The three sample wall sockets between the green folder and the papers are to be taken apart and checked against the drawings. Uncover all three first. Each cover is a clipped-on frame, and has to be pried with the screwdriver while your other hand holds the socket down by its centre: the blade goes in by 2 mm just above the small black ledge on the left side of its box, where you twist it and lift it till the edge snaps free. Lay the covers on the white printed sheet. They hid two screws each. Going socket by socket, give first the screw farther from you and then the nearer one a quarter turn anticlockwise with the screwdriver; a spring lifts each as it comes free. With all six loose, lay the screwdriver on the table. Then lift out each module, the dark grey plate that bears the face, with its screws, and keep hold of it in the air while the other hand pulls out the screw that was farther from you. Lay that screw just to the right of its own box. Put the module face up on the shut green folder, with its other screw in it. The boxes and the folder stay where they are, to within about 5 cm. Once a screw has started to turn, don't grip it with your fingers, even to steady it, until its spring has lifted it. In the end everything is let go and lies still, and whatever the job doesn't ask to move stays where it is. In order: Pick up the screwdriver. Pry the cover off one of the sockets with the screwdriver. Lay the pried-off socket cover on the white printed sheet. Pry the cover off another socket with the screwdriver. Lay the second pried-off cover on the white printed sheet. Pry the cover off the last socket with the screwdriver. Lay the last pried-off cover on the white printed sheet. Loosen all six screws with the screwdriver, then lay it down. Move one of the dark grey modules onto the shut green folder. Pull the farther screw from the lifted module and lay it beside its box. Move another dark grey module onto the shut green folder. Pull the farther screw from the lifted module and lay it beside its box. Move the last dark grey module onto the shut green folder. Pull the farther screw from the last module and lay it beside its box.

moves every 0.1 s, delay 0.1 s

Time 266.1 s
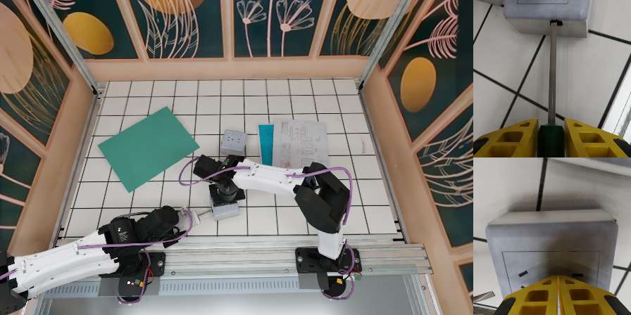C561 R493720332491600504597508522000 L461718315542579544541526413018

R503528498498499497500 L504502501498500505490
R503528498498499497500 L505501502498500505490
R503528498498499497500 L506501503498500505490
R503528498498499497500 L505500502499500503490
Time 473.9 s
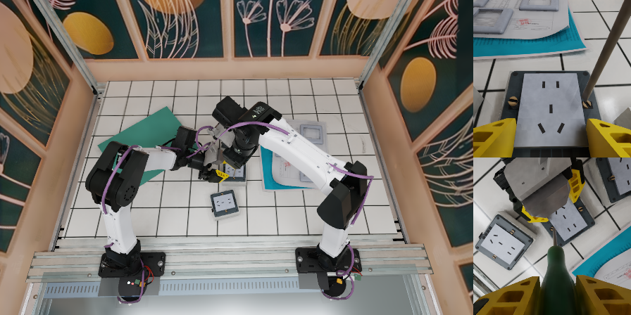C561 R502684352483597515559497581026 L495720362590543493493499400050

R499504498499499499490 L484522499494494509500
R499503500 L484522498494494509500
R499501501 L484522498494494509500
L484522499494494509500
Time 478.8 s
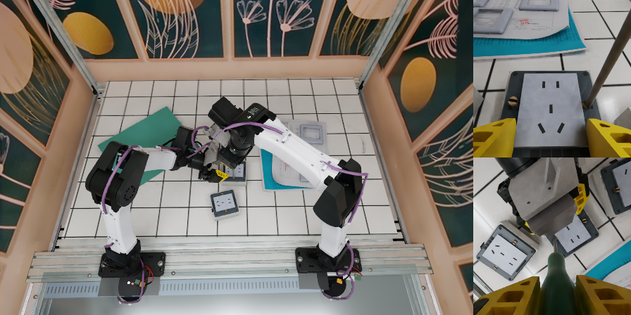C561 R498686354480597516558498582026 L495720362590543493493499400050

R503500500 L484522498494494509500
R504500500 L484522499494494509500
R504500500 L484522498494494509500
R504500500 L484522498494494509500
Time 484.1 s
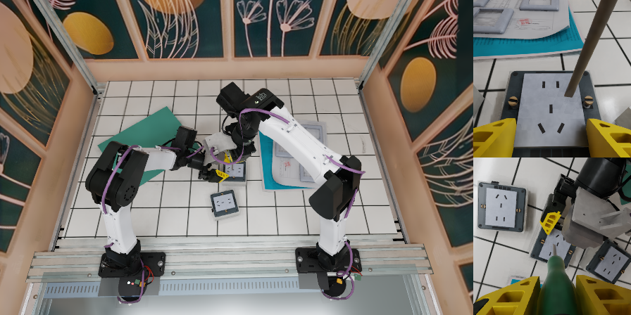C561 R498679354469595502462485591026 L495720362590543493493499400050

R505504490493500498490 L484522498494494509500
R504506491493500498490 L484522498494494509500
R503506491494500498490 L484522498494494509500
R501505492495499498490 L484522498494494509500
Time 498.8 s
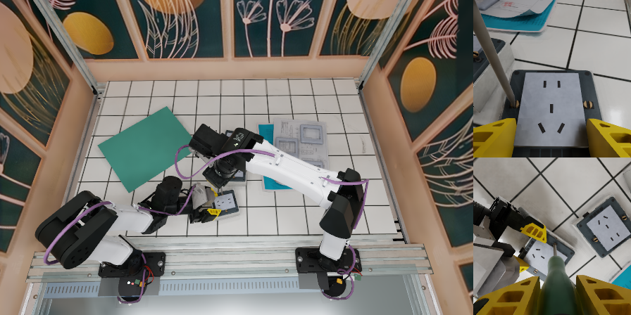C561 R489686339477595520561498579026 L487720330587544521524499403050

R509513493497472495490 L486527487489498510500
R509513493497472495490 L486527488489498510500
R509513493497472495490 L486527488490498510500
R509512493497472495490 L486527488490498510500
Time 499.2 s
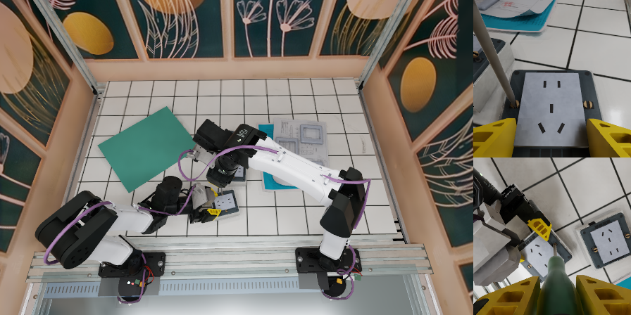C561 R489686339473595514539498592026 L487720330587544521524499403050

R509512493497472495490 L486527487489498510500
R508512494497472495490 L486527488489498510500
R508512494497472495490 L486527488489498510500
R508511495497472495490 L486527488489498510500
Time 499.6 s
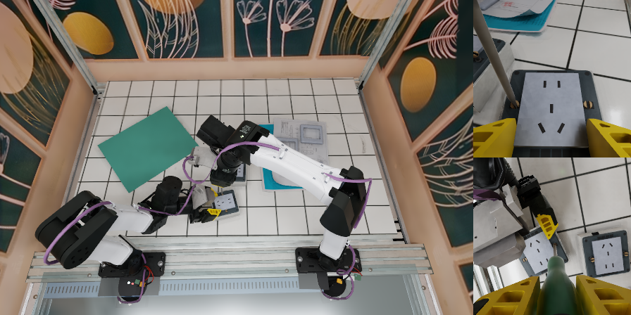C561 R489686338469595506512498599026 L487720330587544521524499403050

R507511495497472495490 L486527487490498510500
R507511495497472495490 L486527487490498510500
R507511495497472495490 L486527487489498510500
R507511495498471495490 L486527488489498510500
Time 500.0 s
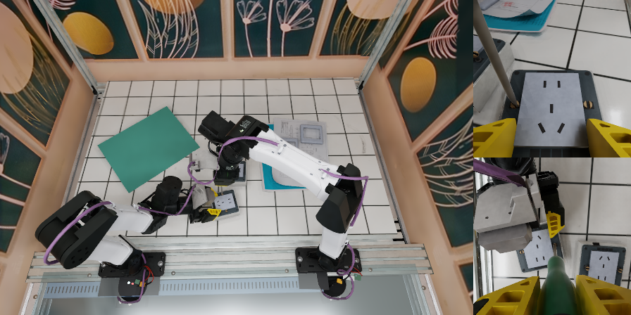C561 R489686338469595499490498599026 L487720330587544521524499403050

R507511495498471495490 L486527488489498510500
R507510495498471495490 L486527488490498510500
R507510496498472496490 L486527487490498510500
R507510497498472496490 L486527487489498510500
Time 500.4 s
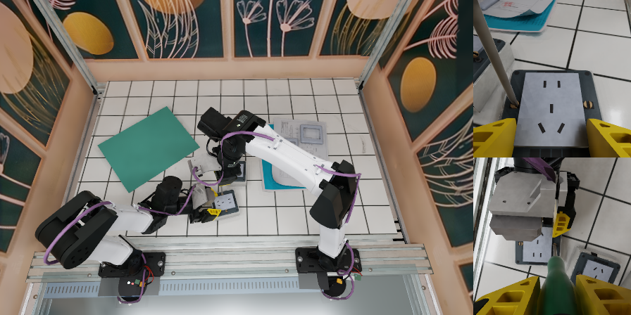C561 R489686338471595491464498593026 L487720330587544521524499403050

R507510496498472497490 L486527488489498510500
R508510496499471497490 L486527488490498510500
R511510494500471498490 L486526488490498510500
R513510492500471500490 L486527488489498510500
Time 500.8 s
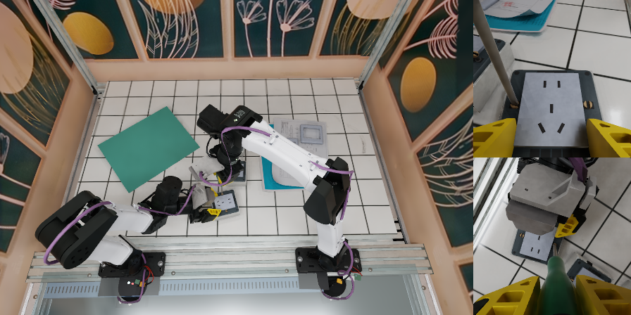C561 R490686337473595485442497581026 L487720330587544521524499403050

R512510493500479499490 L486527488489498510500
R510510495499487498490 L486527487489498510500
R504507498498499497490 L486527487490498510500
R499503502497509496490 L486527487489498510500
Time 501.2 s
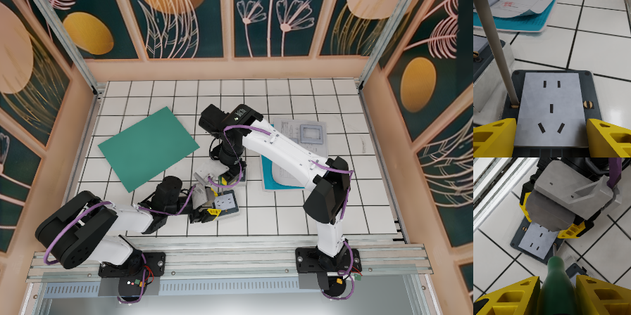C561 R491686337474595482429494570026 L487720330587544521524499403050

R498498501498510498490 L486527488489498510500
R498493501499508500490 L486527488489498510500
R500488498501505502490 L486527488490498510500
R502482497502503504490 L486527487489498510500
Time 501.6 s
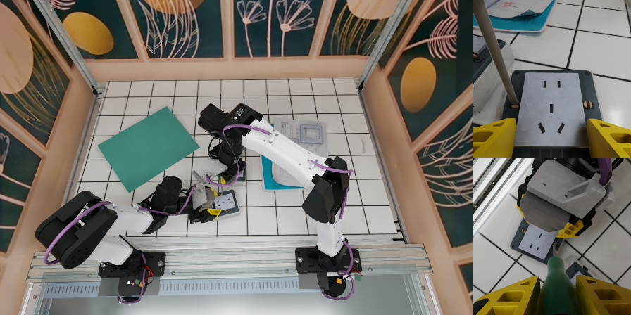C561 R491686337474595482432495574026 L487720330587544521524499403050

R503477496503503505490 L486527488490498510500
R504473495504502506490 L486527488489498510500
R504473496504502506490 L486527488489498510500
R504473495504502506490 L486527487489498510500
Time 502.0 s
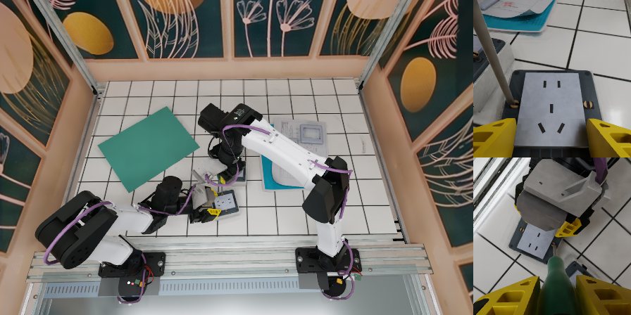C561 R490686338473595484433494574026 L487720330587544521524499403050

R504474494503502506490 L486527487489498510500
R504474493502502505490 L486527487490498510500
R505474492502502505490 L486527488489498510500
R505475492502502505490 L486527488489498510500
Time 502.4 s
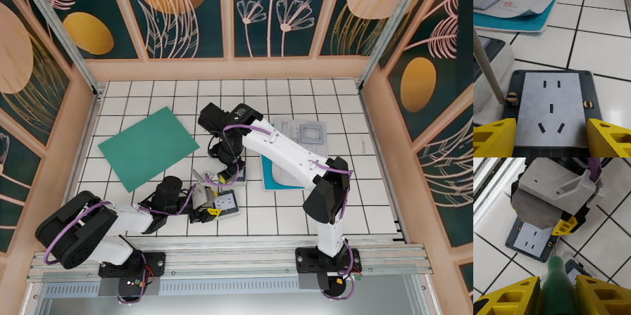C561 R490685338473595485433492574026 L487720330587544521524499403050

R504476492501501505490 L486527488490498510500
R504483494500501503490 L486527487490498510500
R502492495 L486527487489498510500
R501500495 L486527488489498510500
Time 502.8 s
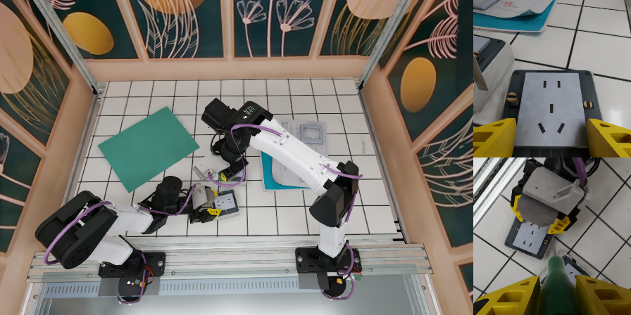C561 R491679338468594489435486575026 L487720330587544521524499403050

R501502495 L486527488489498510500
R500502497 L486527488490498510500
R499502498 L486527487490498510500
R499502499 L486527487489498510500
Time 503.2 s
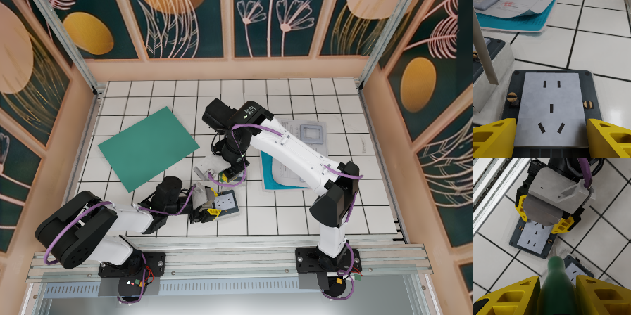C561 R492679337469594488435488575026 L487720330587544521524499403050

R498502500 L486527488489498510500
R499502501 L486527488490498510500
R499502501 L486527488490498510500
R499503501 L486527488489498510500
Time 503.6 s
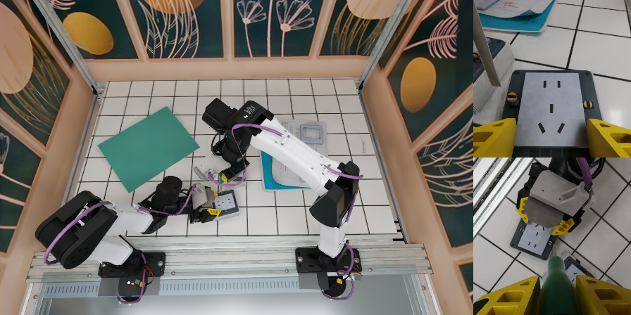C561 R492678336468594487435488575026 L487720330587544521524499403050

R499503501 L486527488489498510500
R499503501 L486527488489498510500
R499503501 L486527487490498510500
R499503501 L486527487490498510500
R500503501 L486527487489498510500
R500503500 L486527488489498510500
L486527488489498510500
L486527488490498510500
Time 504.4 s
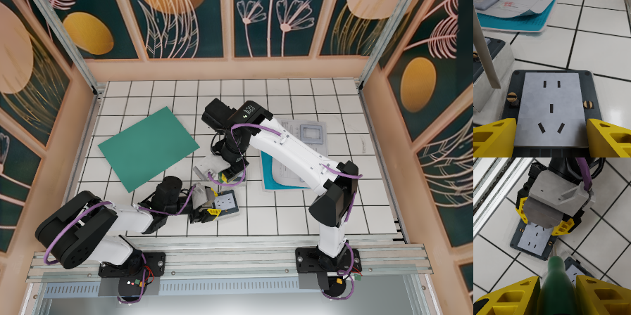C561 R491679337468594487435489575026 L487720330587544521524499403050

L486527487490498510500
R501501499500508500490 L486527487489498510500
R502501497499516501490 L486527488489498510500
R503501496498523501490 L486527488489498510500
R502495495501527503490 L486527488490498510500
R500488497503529505490 L486527487490498510500
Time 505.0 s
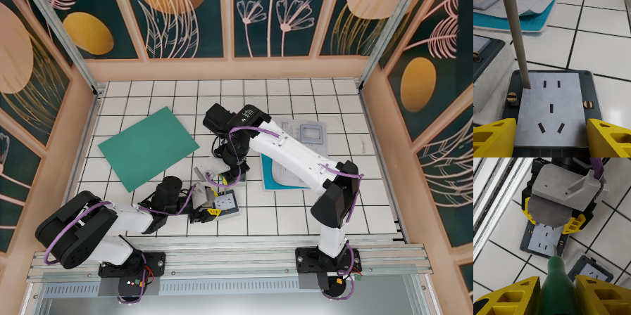C561 R493683335471595485446496584026 L487720330587544521524499403050

R500487498504530505490 L486527488489498510500
R500489501504531504490 L486527488489498510500
R500491502504532503490 L486526488490498510500
R500492502504532503490 L486527487490498510500
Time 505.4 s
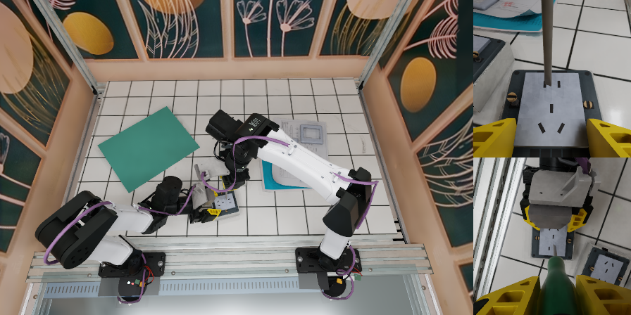C561 R494682331468594493473498596026 L487720330587544521524499403050

R500491502505532504490 L486527488489498510500
R501490502505532504490 L486527488489498510500
R501490503505533504490 L486527488490498510500
R501490504505533504490 L486527487490498510500
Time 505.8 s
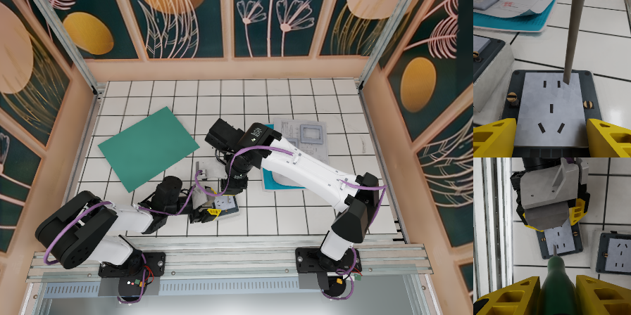C561 R495682329469595500500500600026 L487720330587544521524499403050

R501491504505533504490 L486527488489498510500
R502491504505533505490 L486527488489498510500
R502490504506533505490 L486527488490498510500
R502490505506533505490 L486527487490498510500
